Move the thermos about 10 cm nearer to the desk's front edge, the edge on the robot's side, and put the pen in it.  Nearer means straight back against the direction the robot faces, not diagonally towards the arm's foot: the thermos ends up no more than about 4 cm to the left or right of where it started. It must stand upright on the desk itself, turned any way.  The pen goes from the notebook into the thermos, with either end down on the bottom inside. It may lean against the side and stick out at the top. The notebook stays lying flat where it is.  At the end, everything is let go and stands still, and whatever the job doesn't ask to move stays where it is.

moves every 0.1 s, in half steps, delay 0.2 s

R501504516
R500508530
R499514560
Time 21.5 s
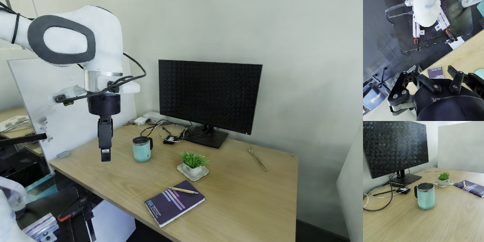C524 R447572350490598484465511593089e355473301

R498518584502502500500
R500516582
R501516590502502500495
R505516595504504498495
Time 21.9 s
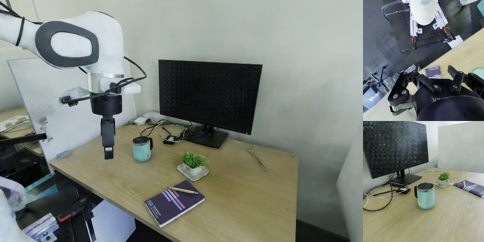C524 R446574358491598484464511593089e358472303

R504518605506504498500
R504512581
R502514582504504500491
R503514587504504500491
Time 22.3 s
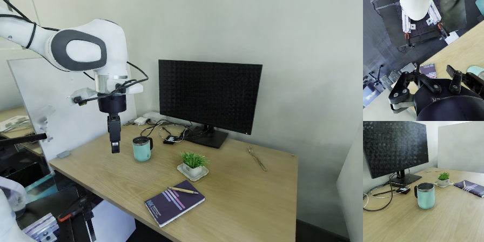C524 R446578371493599486464510593084e364469307

R502518600506504498493
R502514580
R502516584504504500491
R501518588504504500491
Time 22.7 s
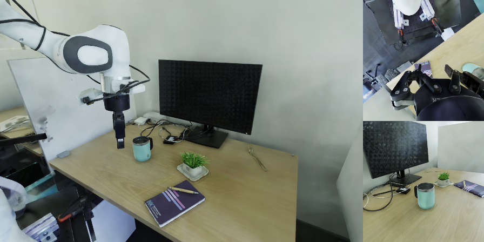C524 R446580382494599489464509593074e370468312

R500520600506504500494
R500516582504504500500
R500520584504504500491
R501522588504504500491
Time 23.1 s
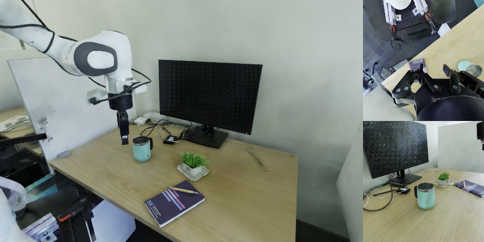C524 R446583392496599490464507593065e376467317

R502524600506504500494
R502518580504504500500
R502522582504504500491
R503524587504504500491
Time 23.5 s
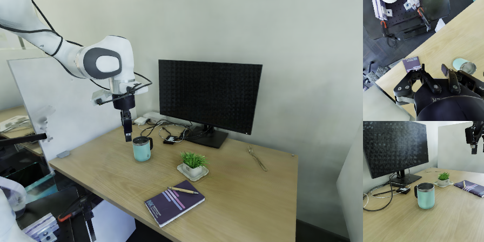C524 R445587404497600493464505593056e382467323

R504526599504504498494
R504520579
R506524579502502498493
R510528583502502496493
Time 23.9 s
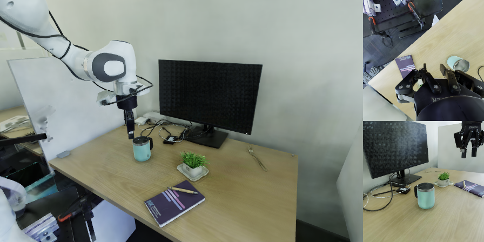C524 R445590415497600496465503594048e388468330

R509532593502502496494
R508526575
R508532579502502496500
R510534583
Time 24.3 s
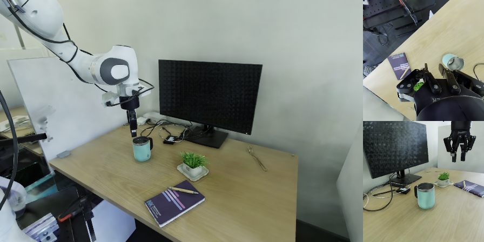C524 R444595426498600498465501594041e395470337

R509540593502504496500
R506530575
R507534571
R509534563502502498500
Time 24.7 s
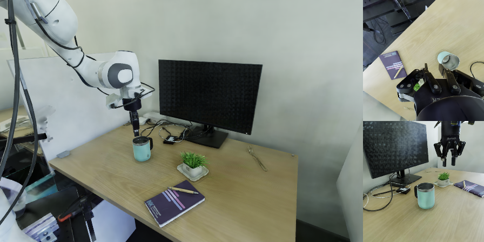C524 R444600436499600499466500594041e401473344

R511532561
R510530555
R508526549
R509522541
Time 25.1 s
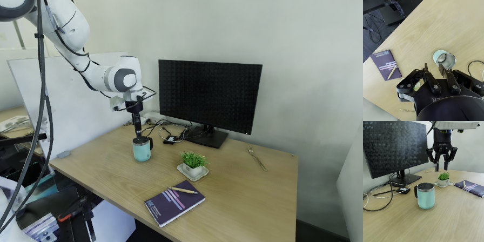C524 R444605443499600500466499594041e406477349

R509518535
R510516529
R510514525
R510514523
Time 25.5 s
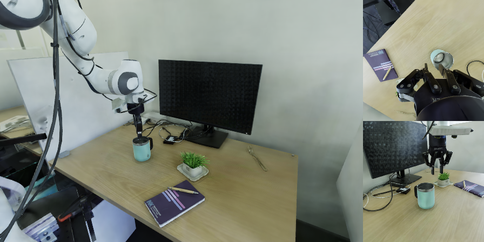C524 R444608447498600500466499594041e409479353

R510514523
R513512519
R513508515
R513502513
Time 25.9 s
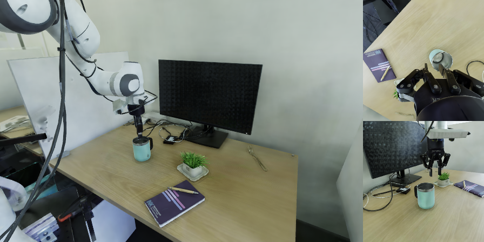C524 R444610449498600500466499594041e410480354

R511500511
R511498509
R508498507
R506500504
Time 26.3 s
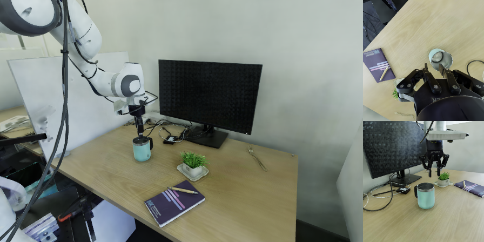C524 R445610450499600501467499594041e411481355

hold
hold
hold
hold
